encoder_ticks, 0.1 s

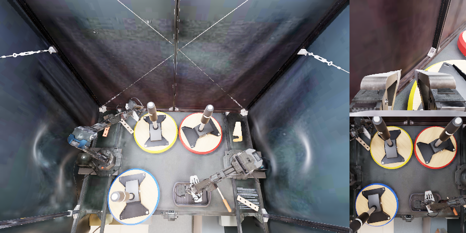R joints 29 14 25 0 50 19, -170 -153 16, 0 -1 -100, -99 -16 0, 20. L joints 70 0 48 53 -33 -36, 375 229 137, 61 -68 -41, -75 -66 0, 19. Camera -217 9 1240, 43 -1 -90, 2 -100 2
2375,2210,2335,2051,2621,2261,20,2845,2045,2598,2650,1672,1638,19

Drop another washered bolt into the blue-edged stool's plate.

2369,2223,2309,2059,2652,2251,21,2845,2045,2598,2650,1672,1638,19
